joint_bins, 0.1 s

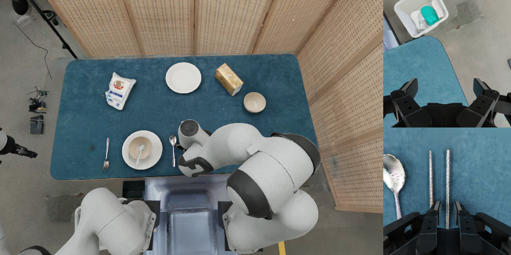R joints 20 13 15 -153 -13 164 -1, 325 5 26, 0 0 -100, 7 -100 0, 21. L joints -47 -99 72 -123 88 70 165, 262 704 192, -1 0 -100, 32 95 0, 85. Camera 72 4 1107, 32 -1 -95, 1 -100 1

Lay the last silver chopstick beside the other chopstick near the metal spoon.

124 121 133 127 134 123 123 64 128 128 128 128 128 128 128 255
